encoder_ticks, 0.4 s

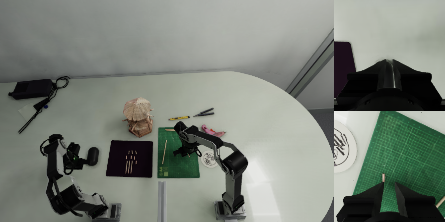R joints 32 109 64 -44 0 11, 271 -118 33, 0 1 -100, -36 93 1, 20. L joints 36 85 54 -59 -1 36, 192 428 95, -1 0 -100, 2 100 0, 12. Camera -106 -19 1015, 56 0 -83, -2 -100 -2
2416,3287,2774,1542,2043,2171,20,2454,3015,2659,1380,2042,2463,12

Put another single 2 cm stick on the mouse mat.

2413,3288,2772,1546,2045,2168,20,2454,3015,2659,1380,2042,2463,12
